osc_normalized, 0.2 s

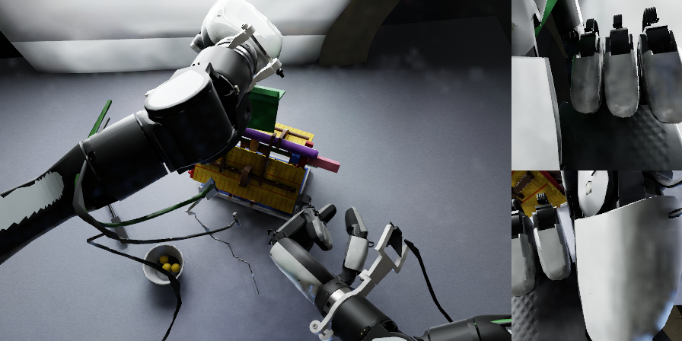R 357 -100 125, 75 -50 -44, -40 -86 31, 13, tips 23 93 79, 27 57 84, 23 74 8, 40 72 -2, 58 70 -13. L 506 68 252, 5 -8 -100, 94 -34 7, 11, tips 34 -90 67, 35 -58 74, 15 -76 6, 30 -74 -6, 46 -72 -18. Camera 166 40 744, 40 -2 -92, -6 -100 0

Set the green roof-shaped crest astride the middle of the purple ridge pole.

[0.000, 0.000, 0.000, 0.000, 0.000, 0.000, 0.61, 0.000, 0.000, 0.000, 0.000, 0.000, 0.000, 0.000, 0.000, 0.000, 0.000, 0.000, 0.000, 0.000, 0.000, 0.000, -0.062, -0.038, -0.051, 0.060, 0.018, -0.045, 1.00, 0.000, 0.000, 0.000, 0.000, 0.000, 0.000, 0.000, 0.000, 0.000, 0.000, 0.000, 0.000, 0.000, 0.000, 0.000]
